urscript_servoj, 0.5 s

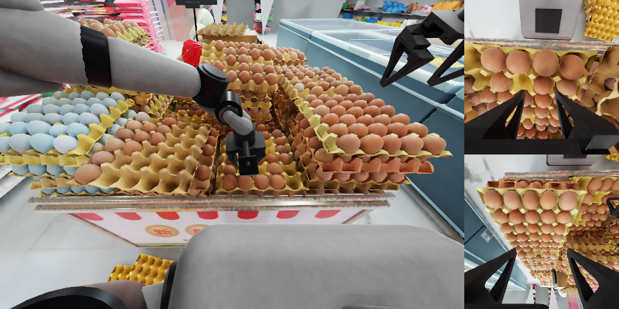R joints -54 106 -11 -121 15 -77 -84, 362 -280 380, 30 -2 -95, 0 100 -1, 89. L joints -98 45 -93 -113 -11 -28 -56, 356 20 142, 0 -11 -99, -3 99 -11, 54. Torso joints 404. Base. Camera 64 60 487, 69 1 -73, 1 -100 -1
servoj([-0.9398, 1.8497, -0.1919, -2.1073, 0.2540, -1.3379, -1.4643]) # right
rq_move(2) # right
servoj([-1.7116, 0.7818, -1.6197, -1.9747, -0.1858, -0.4880, -0.9840]) # left
rq_move(103) # left
set_torso([0.404])
set_base([0.000, 0.000, 0.0000])

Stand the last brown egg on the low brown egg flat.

rq_move(3) # right
servoj([-1.8078, 0.8994, -1.4391, -1.8577, 0.0335, -0.7802, -1.2340]) # left
rq_move(98) # left
set_base([0.000, 0.000, 0.0003])
